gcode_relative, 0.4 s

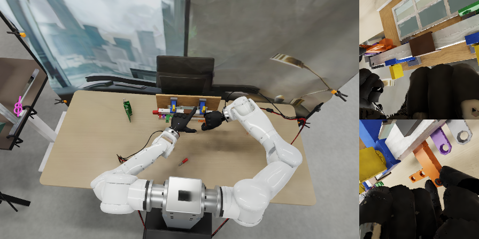R 467 -118 190, 26 9 -96, 21 -98 -3, 16, tips -17 -139 201, -14 -159 194, -21 -125 110, -6 -125 109, 8 -117 98. L 469 -15 237, 42 -58 -70, 85 -1 53, 93, tips -70 79 200, -52 215 201, -19 123 108, -9 124 93, 8 116 92. Camera -135 20 1262, 50 2 -86, 7 -100 2

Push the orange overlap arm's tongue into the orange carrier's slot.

T1 G91 G1 X-0.4 Y-1.6 Z-0.4 A-1.0 B-1.6 C-0.5 S0.0
T2 G91 G1 X0.0 Y0.0 Z0.0 A0.0 B0.0 C0.0 S93.6
